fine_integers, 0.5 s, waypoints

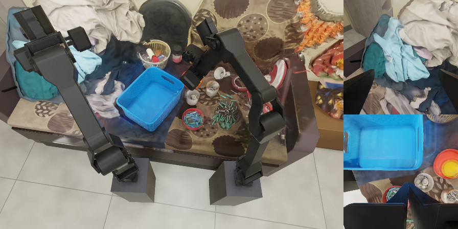R 323 -6 216, 14 41 -90, 83 -54 -11, 0. L 288 419 397, 72 48 -51, 55 -83 -1, 85. Camera -177 48 849, 47 2 -88, 4 -100 -1
32272,-605,21578,-24766,-13057,-4647,0,28794,41894,39712,-23976,-7135,-13619,8511

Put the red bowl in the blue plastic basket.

29151,-6072,6611,-23694,-14604,-4420,0,28796,41895,39716,-23974,-7135,-13621,8511
